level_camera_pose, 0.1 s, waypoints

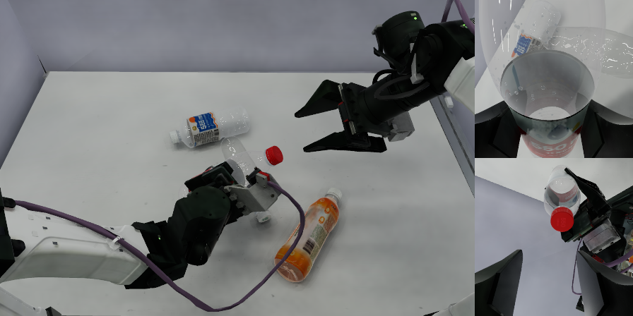R 117 433 405, -59 79 17, 16 32 -94, 57. L -34 579 410, 32 25 91, 60 70 -40, 52. Camera 709, 0 78 63, 100 0 0
R529608351441579517516532406057 L491645352532525591560570460052

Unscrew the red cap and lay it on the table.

R525606348434574509514524404057 L493638353532515594566568467012
